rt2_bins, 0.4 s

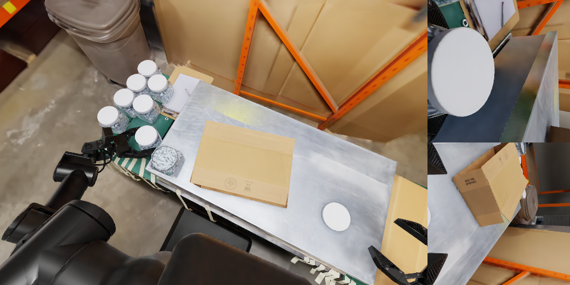R 318 -355 335, 41 80 -43, 89 -46 0, 102. L 318 434 63, 70 -57 -43, -62 -79 4, 92. Camera 158 49 914, 30 15 -94, 45 -89 0

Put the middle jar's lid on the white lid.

0 143 201 173 129 127 127 0 134 113 217 127 127 125 129
